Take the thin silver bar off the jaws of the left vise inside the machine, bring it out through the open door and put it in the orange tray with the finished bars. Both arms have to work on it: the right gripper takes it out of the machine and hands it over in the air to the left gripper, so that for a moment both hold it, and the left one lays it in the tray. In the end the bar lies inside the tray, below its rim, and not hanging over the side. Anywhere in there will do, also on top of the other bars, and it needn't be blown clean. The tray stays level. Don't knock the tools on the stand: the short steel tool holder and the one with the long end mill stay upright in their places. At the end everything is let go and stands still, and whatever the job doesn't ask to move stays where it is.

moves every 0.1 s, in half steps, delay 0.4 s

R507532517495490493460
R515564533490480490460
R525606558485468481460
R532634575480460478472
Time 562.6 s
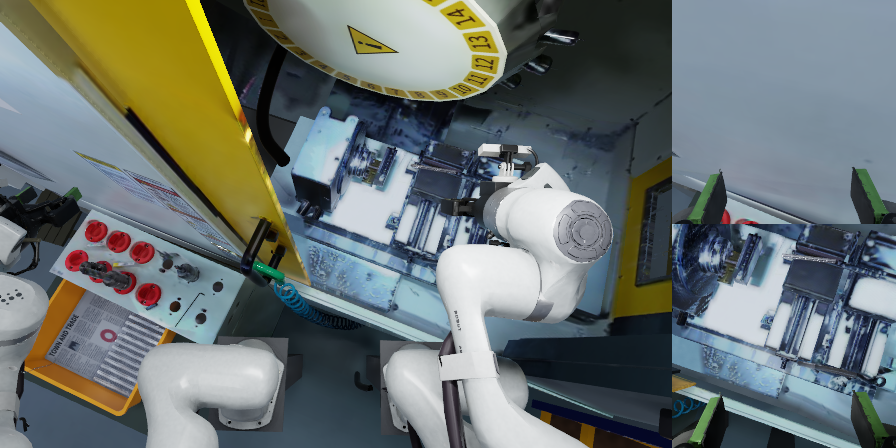C571 R569676322499588547600502499087e554630174 L355672330502554584600500497088e419633178

R534654588476454475487
R534664595473450475500
R538666600473448475500
R540664604475446474500
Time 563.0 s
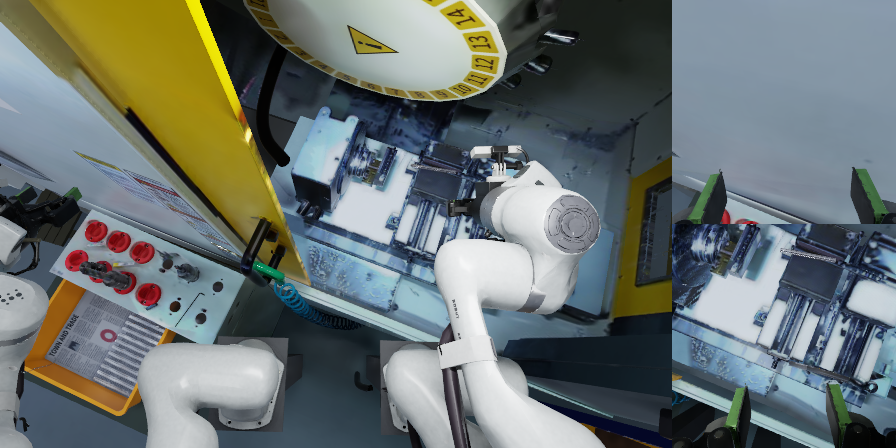C571 R572687327500590543599495510047e556623182 L355672330502554584600500497088e419633178

R543656611476446475500
R544654618479444476500
R546650624481444479500
R545650629483442482500
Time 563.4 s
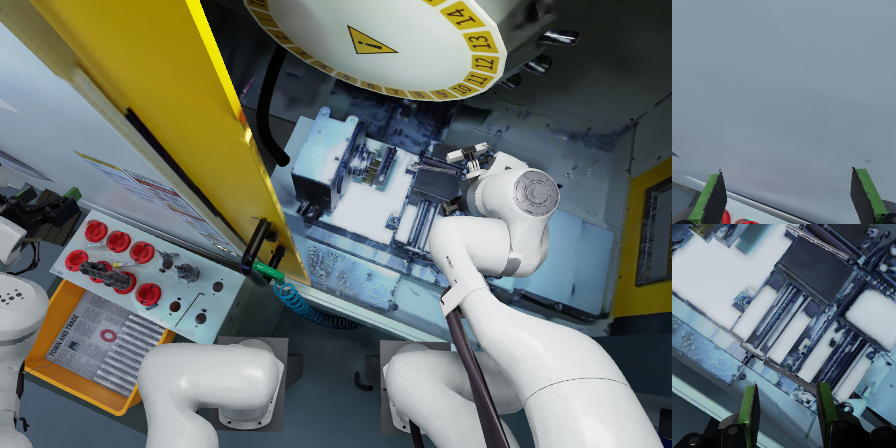C571 R576711338502594533592486536043e561609208 L355672330502554584600500497088e419633178

R544648635486442487500
R545646639488442489500
R544642645491442494500
R542642649493440497500
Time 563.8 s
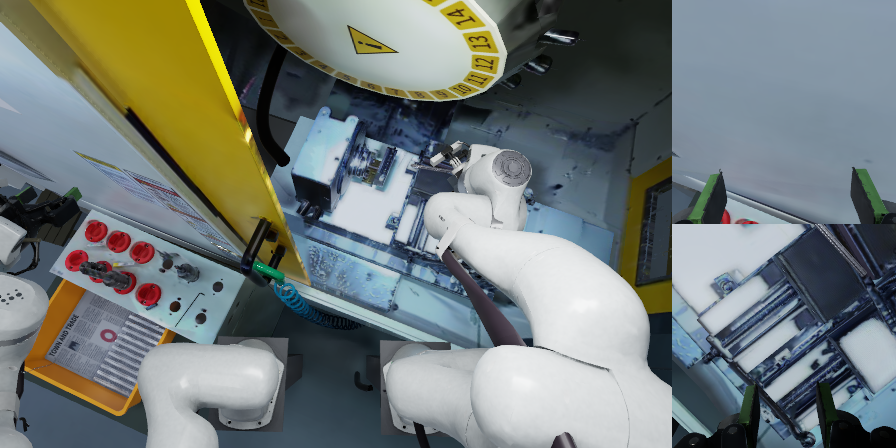C571 R581733352502597524577483561043e561605243 L355672330502554584600500497088e419633178

R539632645495444503500
R538622639495446511500
R531604629496452515500
R523588622498456518500
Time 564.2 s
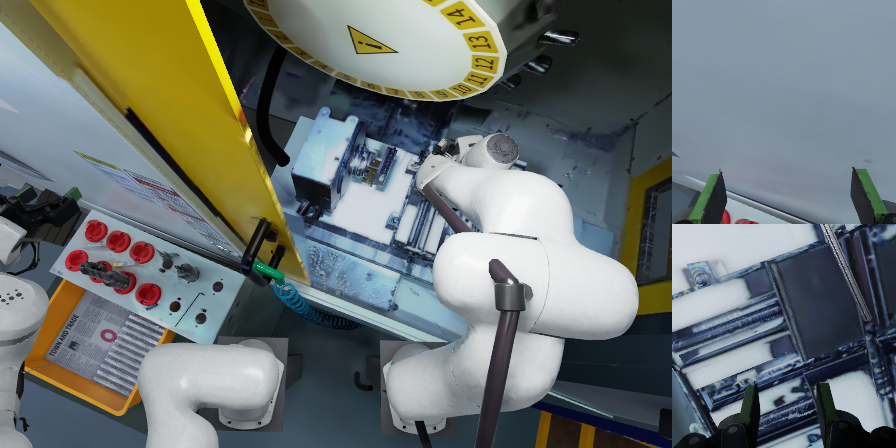C571 R587754370499598519555484582043e559614275 L355672330502554584600500497088e419633178

R518572611501460519500
R513562603501464519500
R505540574502476513500
R501522550501486509500
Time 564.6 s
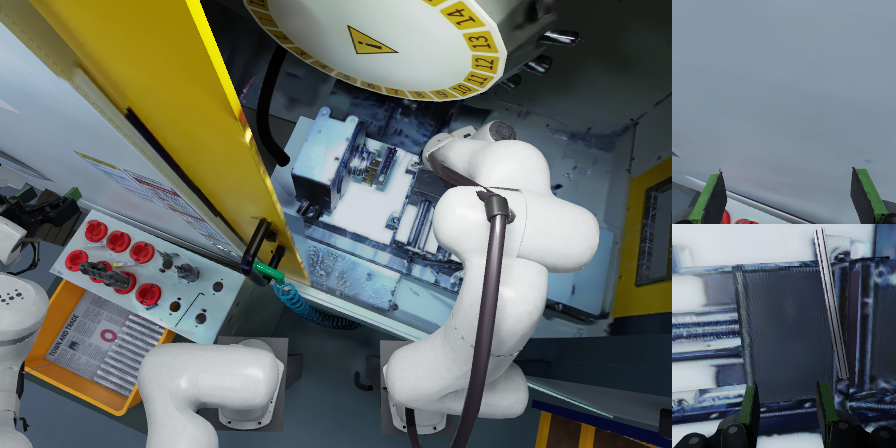C571 R593771386491599514532489594043e566630294 L355672330502554584600500497088e419633178

R496508529502492506500
R491496516501494504500
R492492510501496504500
R494492509
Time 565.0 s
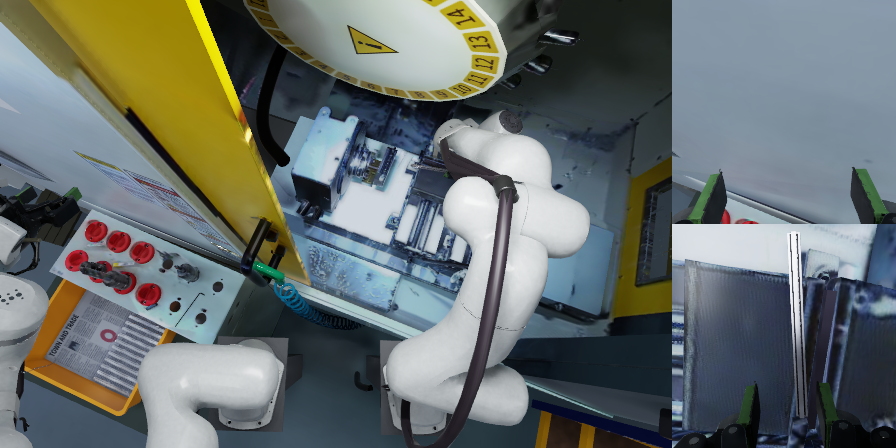C571 R595780397483598513520491598043e573641302 L355672330502554584600500497088e419633178

R496494505
R498496504
hold
hold
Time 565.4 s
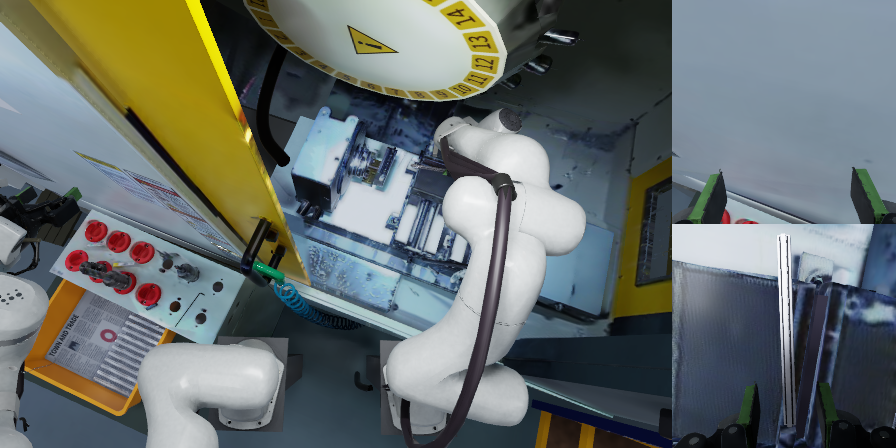C571 R595780398482598513518491598043e573644303 L355672330502554584600500497088e419633178

hold
hold
hold
hold
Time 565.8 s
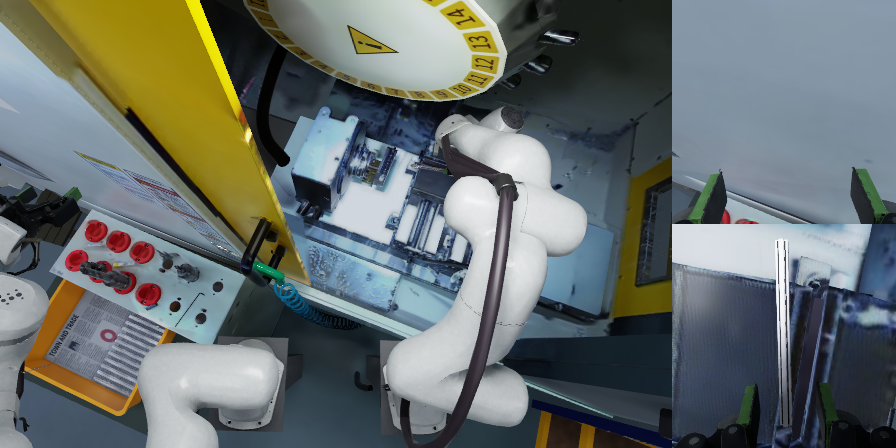C571 R594779399481597512518491598043e574644303 L355672330502554584600500497088e419633178

hold
hold
R503518498501502502500
R506534498501506504500
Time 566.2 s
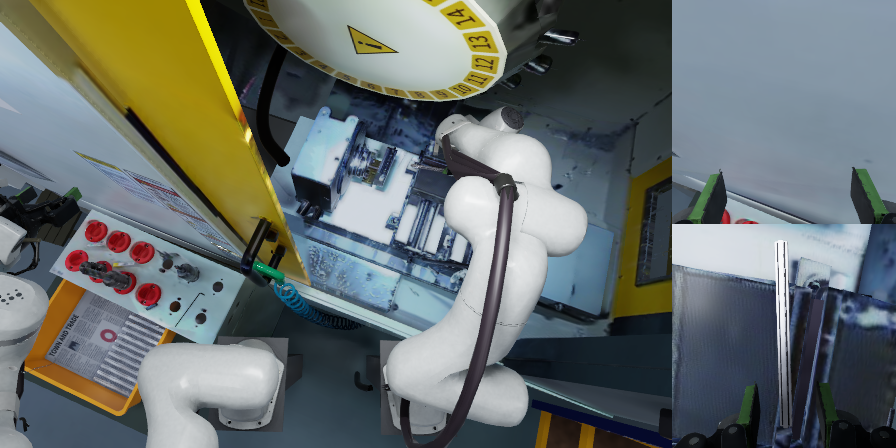C571 R594779399481597513518491598043e574644303 L355672330502554584600500497088e419633178

R507544500
R508550504
R508544512503502498489
R505536514503500498489
R505522514503500498490
R504510512
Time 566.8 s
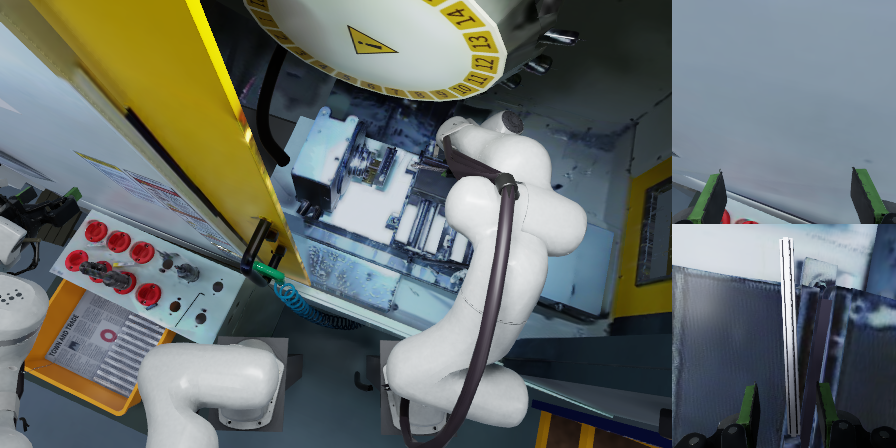C571 R594784397479597512520492598043e575646304 L355672330502554584600500497088e419633178

R507502510
R506498508
R506498508
R505498507
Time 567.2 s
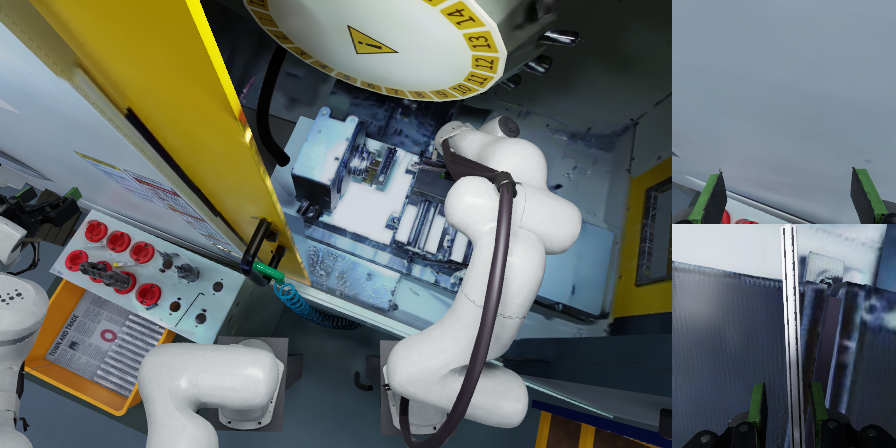C571 R594788398479597512520492598032e576649306 L355672330502554584600500497088e419633178

R503500505
hold
hold
hold
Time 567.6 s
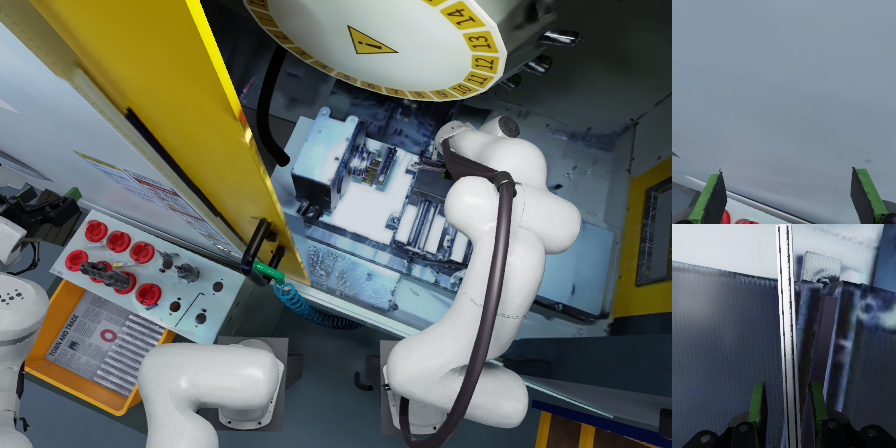C571 R595788399479597513520492598032e576650306 L355672330502554584600500497088e419633178

hold
hold
hold
hold
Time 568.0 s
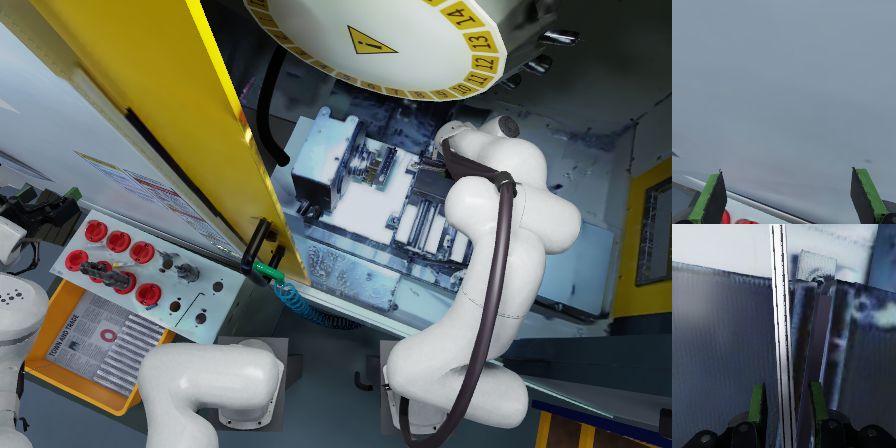C571 R595788399479597514520491597032e576650306 L355672330502554584600500497088e419633178

hold
R502498499500500500468
R502498499500500500468
R502498499500500500469
R500498500500500500484
R499498498500500500490
R499498498500500500490
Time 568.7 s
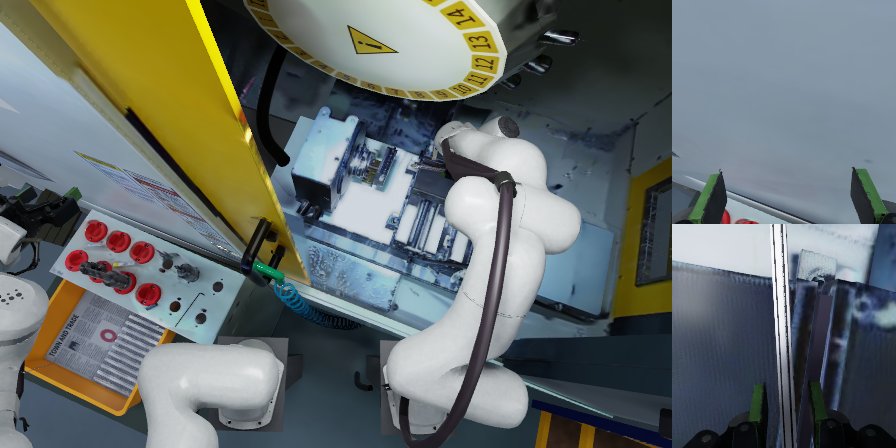C571 R595788399479597514520491597016e576650306 L355672330502554584600500497088e419633178

R499474496500500500490
R498450494
R495426465501494494490
R490406432502490492490
R482394386501482487490
R476386349501478484490
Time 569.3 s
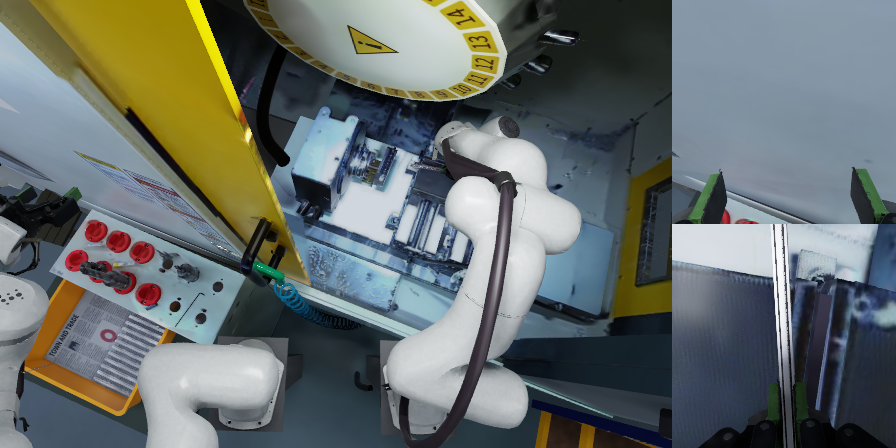C571 R595787400479597514520490597011e576648305 L355672330502554584600500497088e419633178

R470380326503474483490
R467376314503472483490
R464370314504472485490
R462364317505472487490
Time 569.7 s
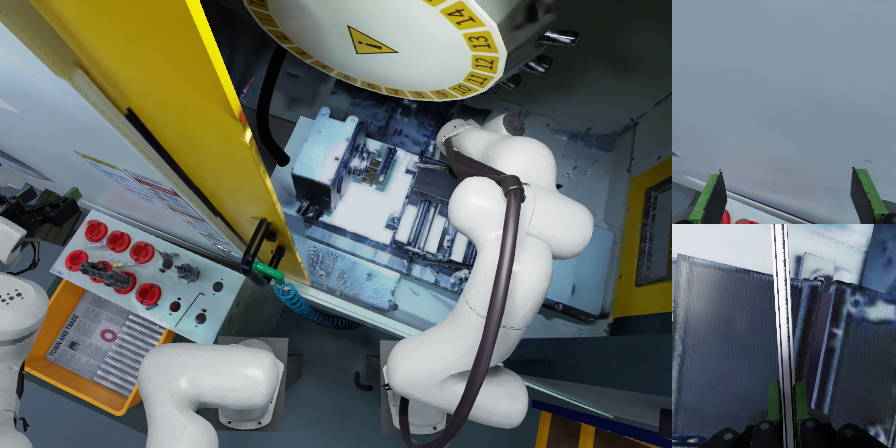C571 R595776393483597516513487598011e574637298 L355672330502554584600500497088e419633178

R458356330506470491490 L513496486496502498460
R457350338507470493490 L524492471493506493460
R453344350508470497490 L543484446486510487460
R447340357506470501490 L557470427484512484473
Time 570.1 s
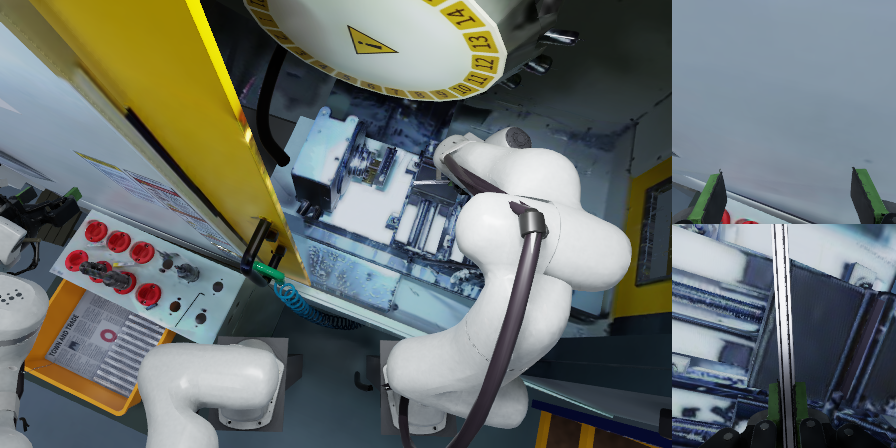C571 R591760371488598516498483599011e569619280 L355672330502554584600500497088e420633178

R445338363508470504490 L568458412482514481490
R446336369508470504490 L575452405482514478500
R448338371509470506490 L580450404482516478500
R449340373509470506490 L582450407484516477500
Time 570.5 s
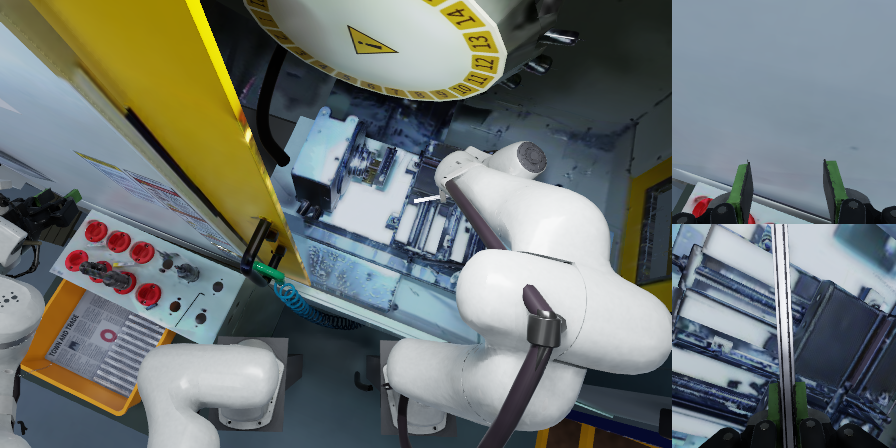C571 R585740353487597518483479596011e561606254 L359674326509560579600496493046e423633177

R448342375509470506490 L583452409484516477500
R445346378509470506490 L582452412483516475500
R437350381510470508490 L582454412483516475500
R431354382512468506490 L581454410481514476500
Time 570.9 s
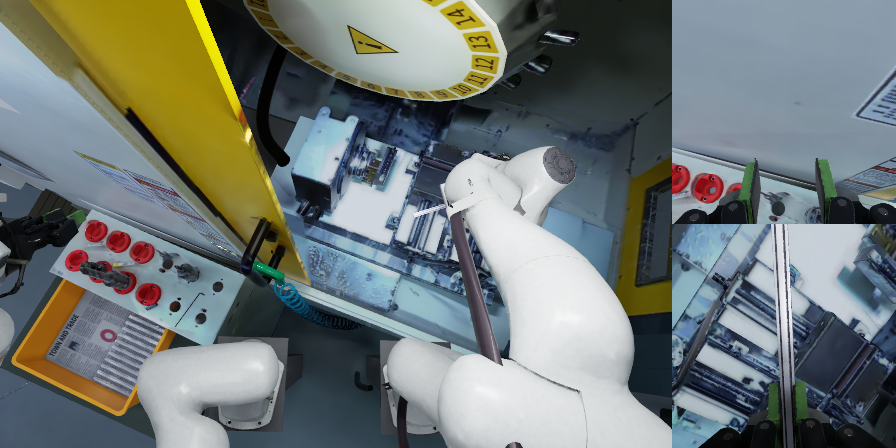C571 R577716338481596519468475592011e552605224 L370670312521568570598485485043e431636173

R421360385513468508490 L581454410481514476500
R413364388513466508490 L581454410480514478500
R402370390511464509490e537602367 L581454410480514478500
R396374392511464509490e554598385 L581456410480514478500
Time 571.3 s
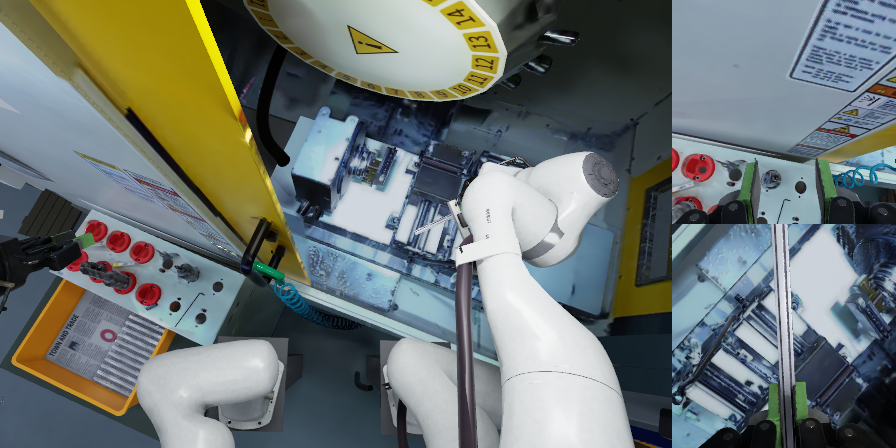C571 R570694322475595519455471585011e545613198 L381666298536572559593472478043e436639170

R386384394511464509490 L581456410482514478500
R377392395511464509490 L581456410482514478500
R365404399510466510490 L581456410481514479500
R352412401509468513490 L581456410480514478500
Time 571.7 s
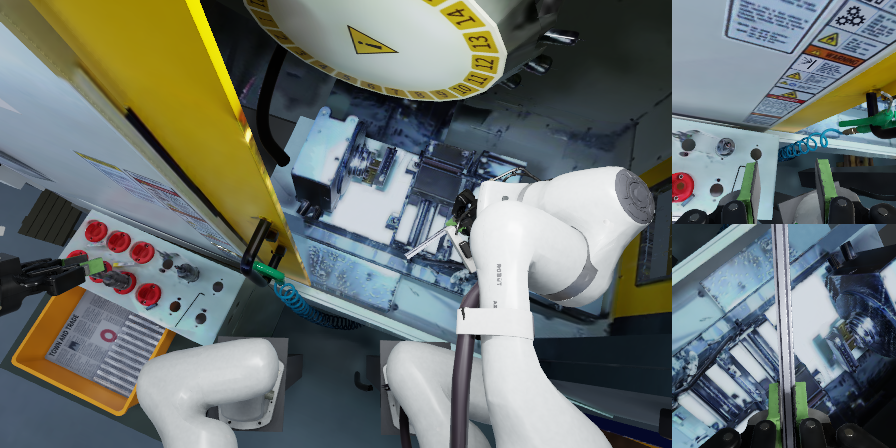C571 R556675307468593519442465574011e545626180 L392661285548574546588459474043e438640169

R342426405508468512490e571564456 L581458410480514478500
R339436407506470513490e574554466 L581458410481514479500
R336448409506470513490 L581460410481514479500
R331456410505470514490 L581460410479514480500
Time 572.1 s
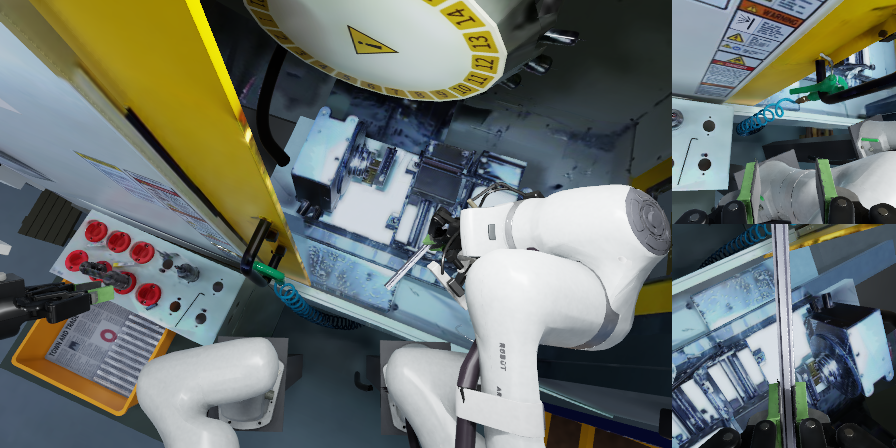C571 R538661294462591518430459558011e552636169 L403657271560573532580447472043e440641169

R332466414504470512490 L581460410479514480500
R332472422505472511490 L580462411479514480500
R331476427505474511490 L574464420483512482500
R330478430505474511490e547482516 L568468426484510484500
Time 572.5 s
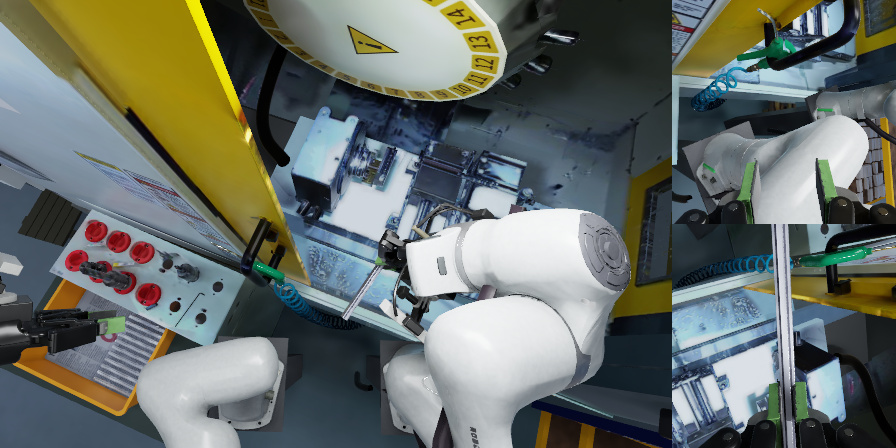C571 R513653283455588515423453543011e559643165 L414652258571569517570435472043e441642168

R331478432505474511490e545468527 L561472436486508487500
R329476431501472512490 L554476444488506489500
R335476434498472511490 L540482463493502493500
R342474439495474511490 L527488479
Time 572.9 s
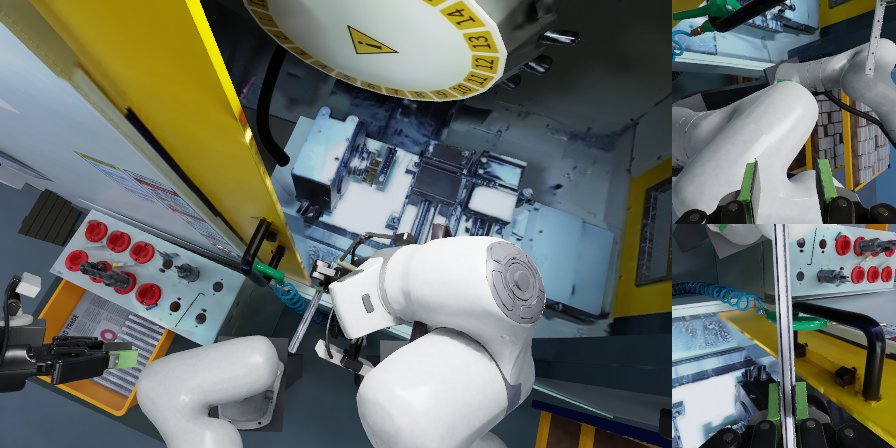C571 R488652273450586512418449527011e563644165 L424648246578562503561425474043e444642168

R356474449494476509490 L520492491
R366474454494478509490 L517494493
R383474457496480508490 L517494493
R395474461496480508490 L517494493
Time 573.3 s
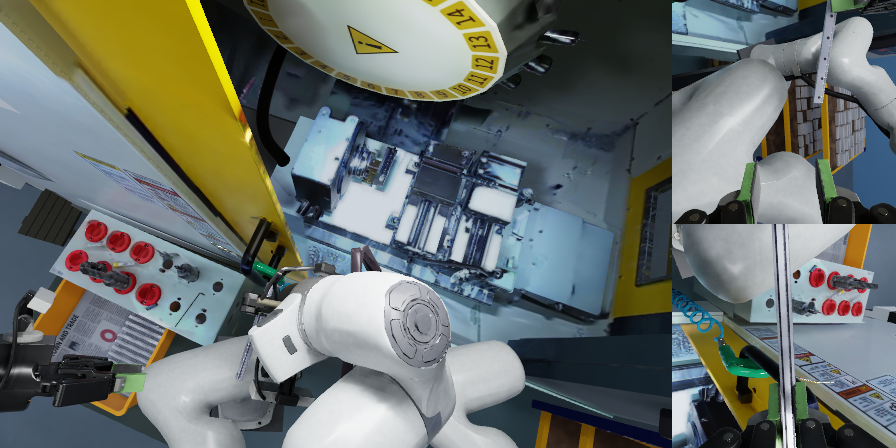C571 R464651263446584509417446512011e565640167 L429646240581559498557421477043e446642168

R429474471496486508490e501452540 L515496494
R458474481496490508490e510464532 L512498496
R480476485493494507490 L509502499
R491478487493494507490 L504504499
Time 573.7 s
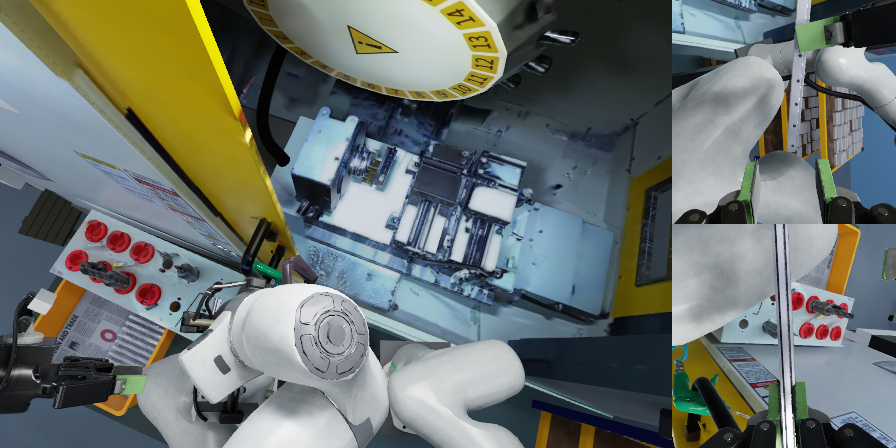C571 R446651258445583505417444504011e563634172 L429645239581559497557421477043e446643168

R494478487495496506490 L501504502
R495478489495496506490
R496480491495498506490
R497486492495498503490 L498500504
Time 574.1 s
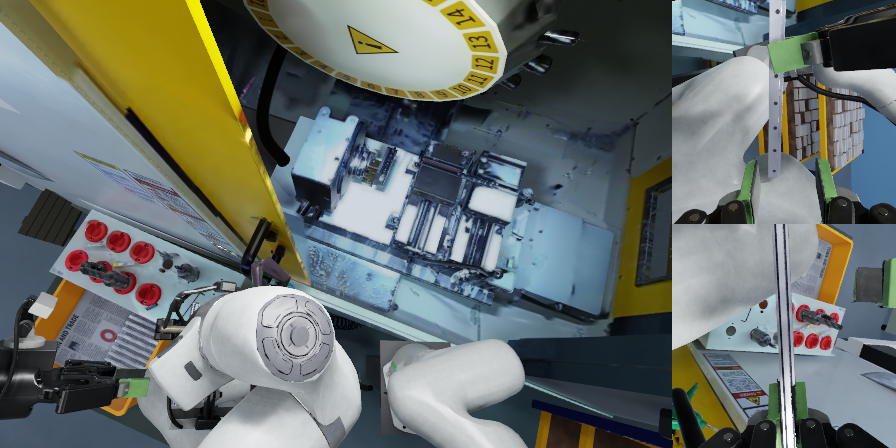C571 R441651257444583504417444502011e562630174 L431645238581559499557421477043e447644167

R498492497 L498498504
L497498502
L497498502
L497498502
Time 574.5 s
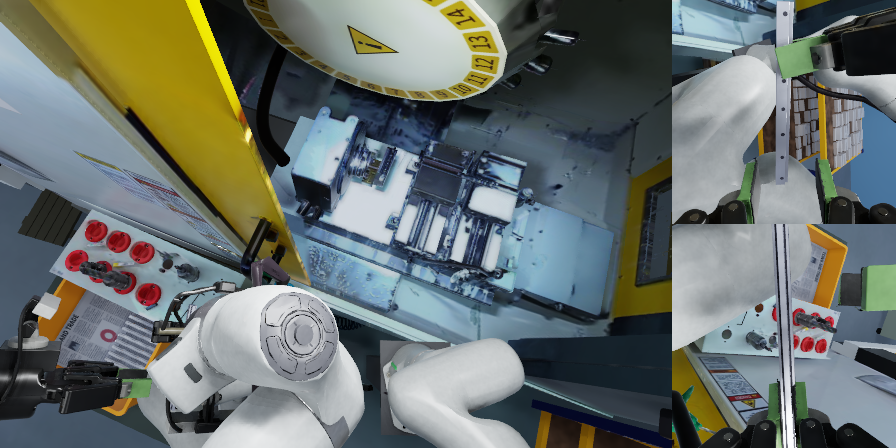C571 R441648256442581502419442501011e563629175 L431645238581559498557421477043e447644167

L497498502
L497498502
L497498502
L519514499503502501500
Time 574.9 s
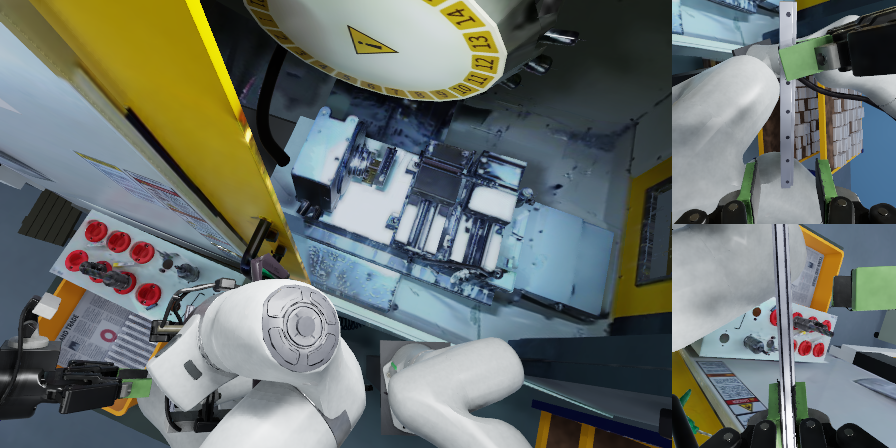C571 R440648256442581500419442501011e564628176 L431645238581559498557421477043e448645167

L540530494504504499500
L558542492507504500500
L570550488510504500500
L556542490511502502500
L539532493509500503500
L521520495508500504500
L512512499507500503500
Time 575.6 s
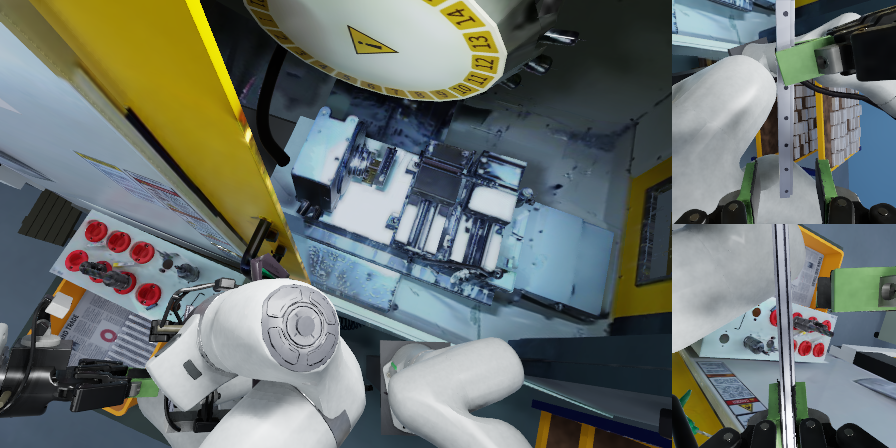C571 R440647256442581500419442502011e564628177 L436648238582557496555420476043e450647166

L506508501
L506508501
L506506501
L504506499
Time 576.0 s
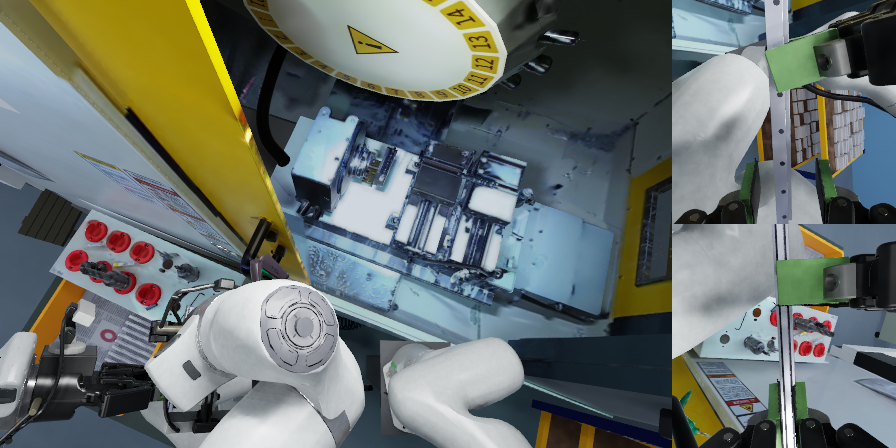C571 R440648255442581500419442502011e564628176 L440651237582558499555421474043e454652164

L503504501
hold
hold
hold
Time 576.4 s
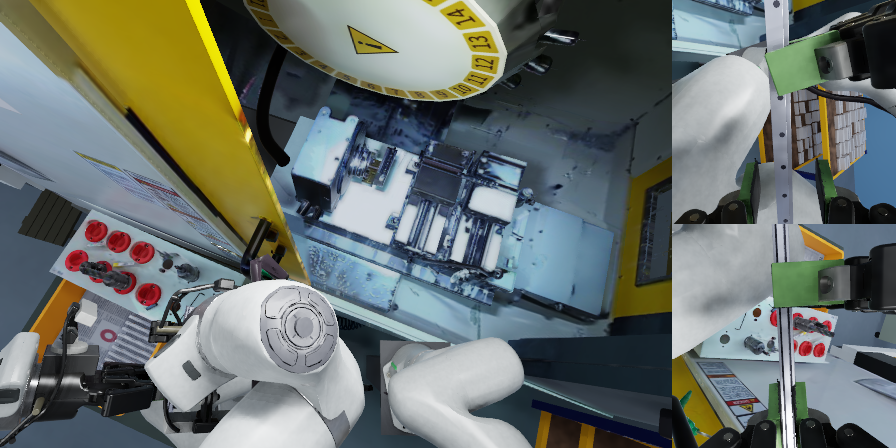C571 R440648255442581500419442502011e564628176 L441652237581558499556421473043e455652164

hold
hold
hold
hold
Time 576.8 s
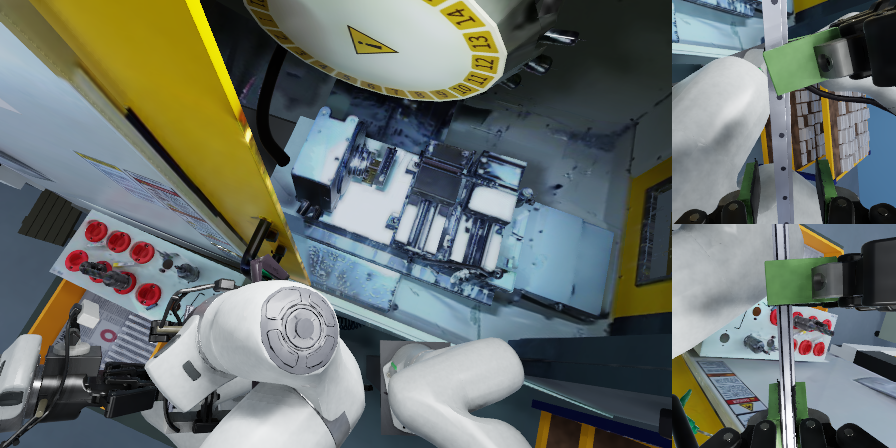C571 R440647256442581501419442502011e564628176 L441652237581558500556422472043e456653164

L497500499498502501460
L497500499498502501460
L497500499498502501460
L497500499498500501475
L497500499498500501487
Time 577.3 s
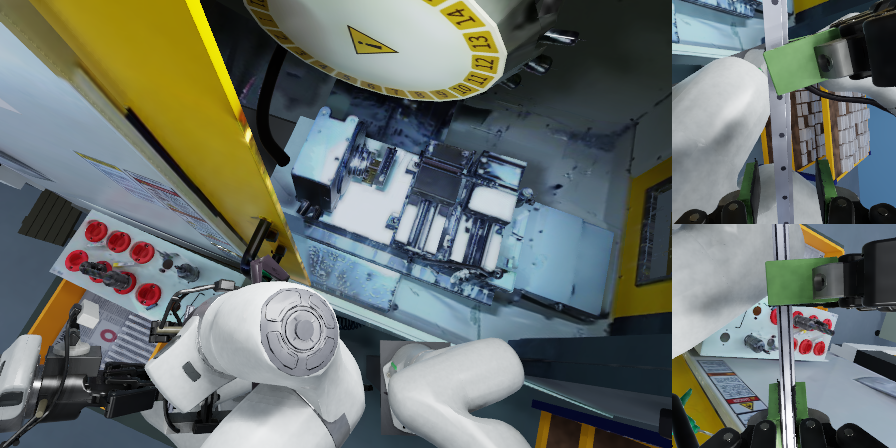C571 R440647255442581501419442502011e563629176 L441652237581558500556422472041e456653164

L497500499498500501487
L497500499498500501487
hold
hold
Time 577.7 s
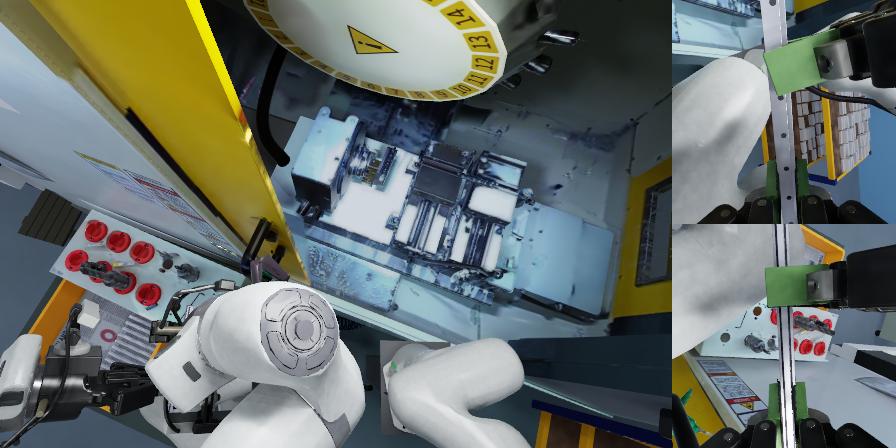C571 R441648255442581501419442502010e563629176 L441652237581559500556422472013e456653164

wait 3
R500502500500500500533
R500502500500500500533
R509488499500500500533
R519476499500500500521
R533456499500500500509 L471504500497498502490
R545438498 L446508506497496507490
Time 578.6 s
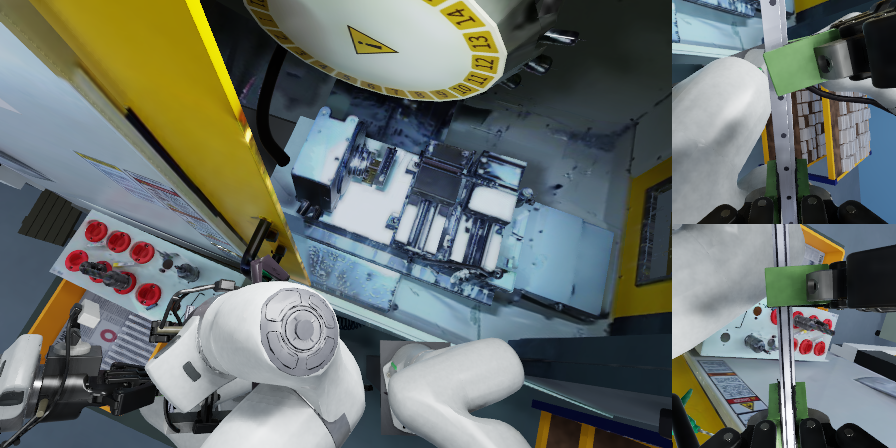C571 R441648255442581501419442502022e563629176 L441652237581559500556422472013e456653164

R554424497 L410512511495492511490
R555420496 L384512514496492512490
R551424496 L358520515496490515490
R547432497 L341526520495488518490
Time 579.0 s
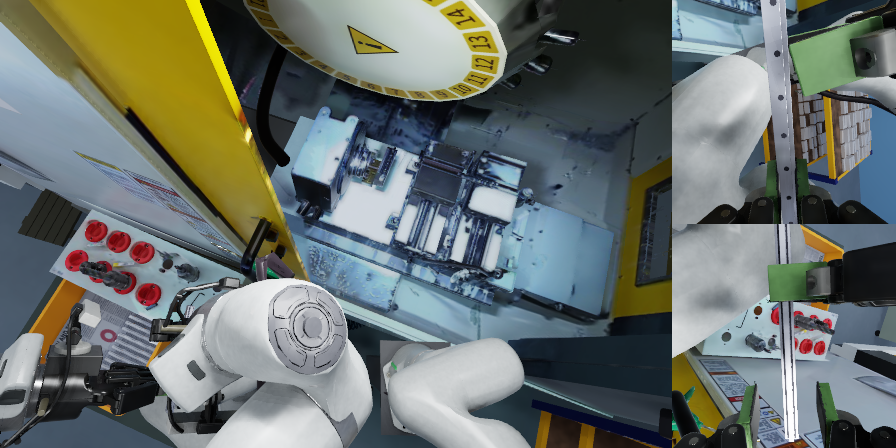C571 R444644256442581501419442502043e564629176 L439653237579561499559423475013e454652164

R529456500 L334540520495486521490
R514476500 L333548518493484522490
R504490499 L339562516491482523490
L344572513493482525490
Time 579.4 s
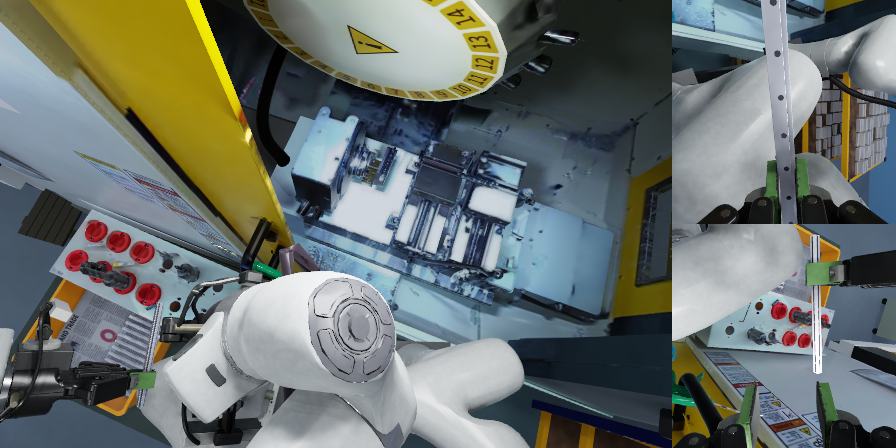C571 R452633255441581501419441502043e566630175 L421658240573568502568429481013e445649165

L353586512493482525490
L359596510494482523490
L369608508493482522490
L375616506493482522490
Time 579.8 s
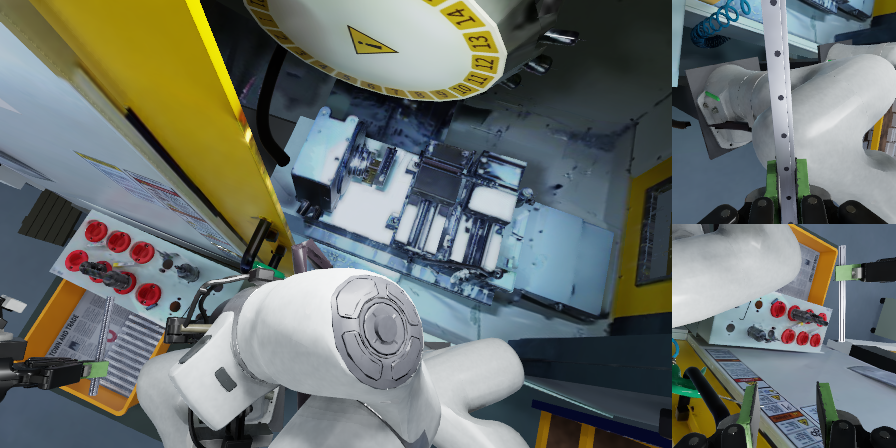C571 R454630255441581501419441502043e567630176 L396668243562578505578439491013e435645167

L387628505492484520490
L397638505492484520490
L409648505492484520490
L416652505492484520490
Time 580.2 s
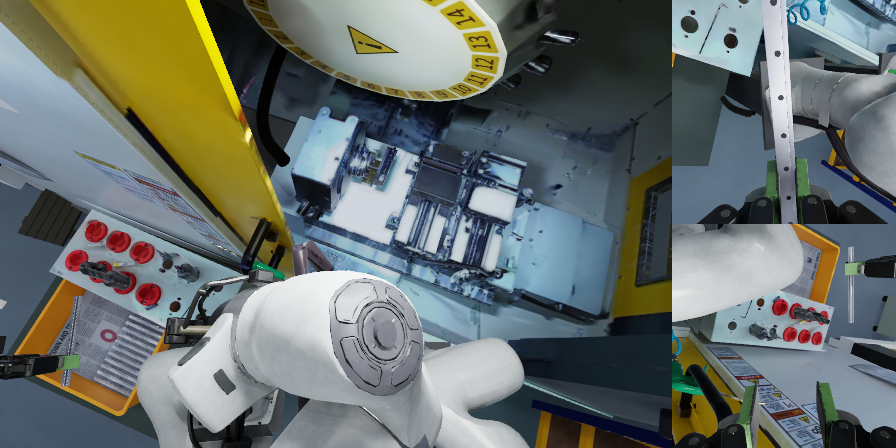C571 R454630255442581502419442502043e567629176 L374683245549587507587451502013e429644168

L422656503492484520490
L423656504492484520490
L424656506490482521490
L425656508490480521490
